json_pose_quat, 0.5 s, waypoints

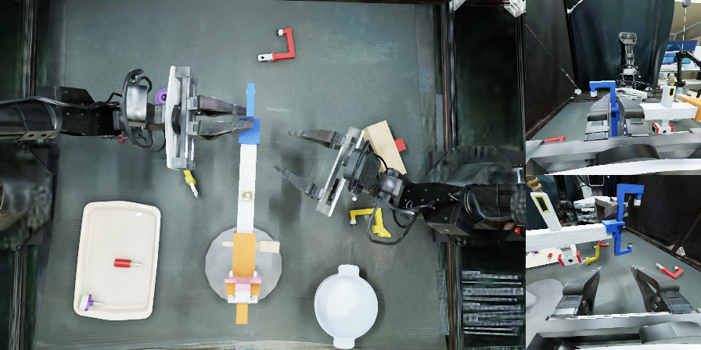R 76 -75 118, 38 91 -18, 92 -39 1, 57. L 113 -3 205, -3 -97 24, -100 3 1, 9. Camera -3 -2 699, 7 -5 -100, 0 -100 5
{"right": {"position": [0.076, -0.075, 0.118], "rotation": [0.351, -0.639, -0.427, -0.535], "gripper": 0.057}, "left": {"position": [0.113, -0.003, 0.205], "rotation": [0.568, 0.433, -0.438, 0.546], "gripper": 0.009}}

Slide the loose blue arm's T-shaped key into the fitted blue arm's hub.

{"right": {"position": [0.075, -0.075, 0.118], "rotation": [0.351, -0.639, -0.428, -0.535], "gripper": 0.058}, "left": {"position": [0.113, -0.002, 0.206], "rotation": [0.567, 0.434, -0.441, 0.544], "gripper": 0.028}}
